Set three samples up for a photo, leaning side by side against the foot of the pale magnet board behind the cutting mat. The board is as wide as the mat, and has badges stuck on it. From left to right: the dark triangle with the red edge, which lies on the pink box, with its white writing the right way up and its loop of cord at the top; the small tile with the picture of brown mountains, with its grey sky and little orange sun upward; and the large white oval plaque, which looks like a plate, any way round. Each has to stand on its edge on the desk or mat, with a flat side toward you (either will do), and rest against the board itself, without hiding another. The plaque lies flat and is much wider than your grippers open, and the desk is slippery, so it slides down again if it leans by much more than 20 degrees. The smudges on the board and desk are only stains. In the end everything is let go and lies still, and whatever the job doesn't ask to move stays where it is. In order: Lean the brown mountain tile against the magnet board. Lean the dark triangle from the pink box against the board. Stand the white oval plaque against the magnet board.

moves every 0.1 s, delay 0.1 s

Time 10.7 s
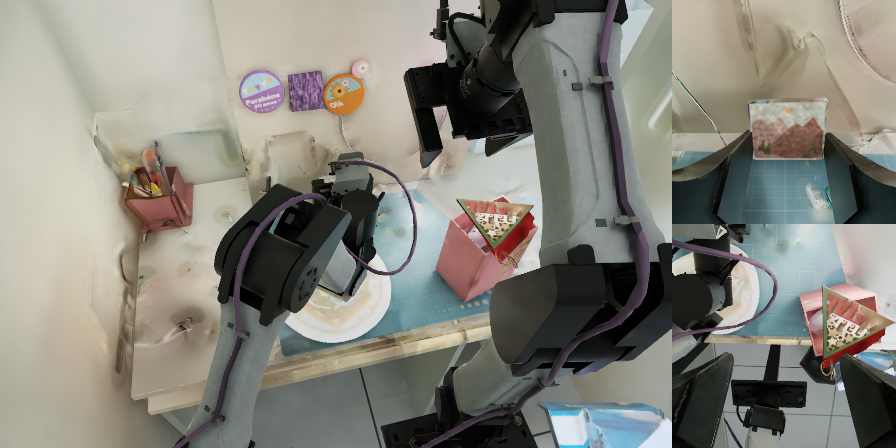C552 R539601360488589545597501524087 L499661402480506598598503520057

L508501512506500498490
L509500512506500498490
L509500512506501498490
L508498511506501498490
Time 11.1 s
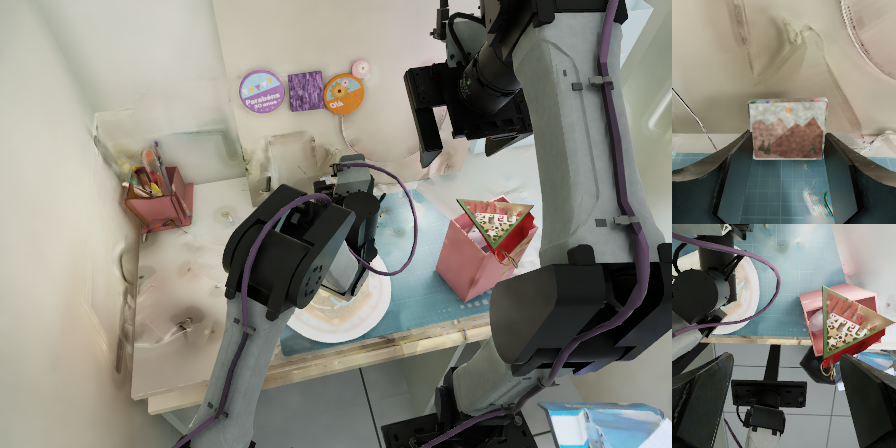C552 R539601360488589545597501524087 L499664403479506598598503521057

L508496509506501498490
L508494509506501498490
L507494508506501498490
L507494508506501498490
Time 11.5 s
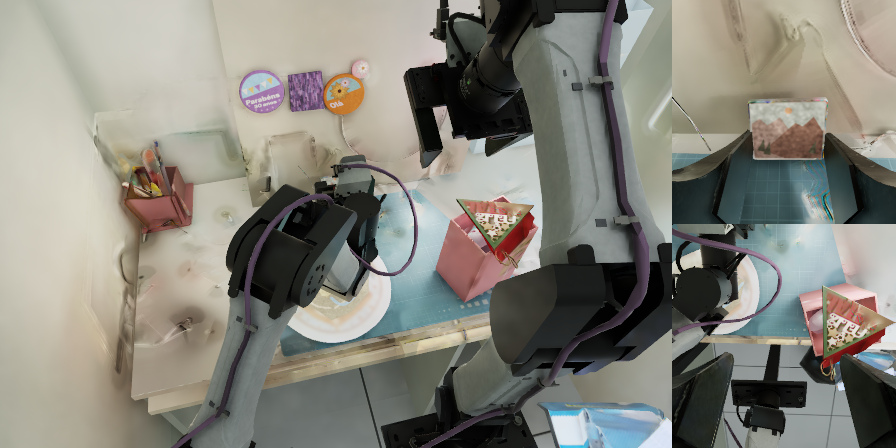C552 R539601360488589545597501524087 L499664403479505598598503521057

L507495508505501498490
L506496506504501498490
L505495503503501499490
L504496502
